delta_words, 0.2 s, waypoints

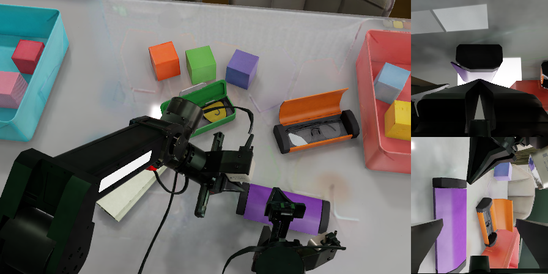R 115 666 214, 1 43 90, 8 -90 43, 97. L 63 703 273, 75 63 -18, 24 0 97, 0. Camera 762, 0 87 48, 100 0 0

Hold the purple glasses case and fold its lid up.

R right 2 down 3 near 2 tipaway 0 close 1 L right 2 up 2 tipright 1
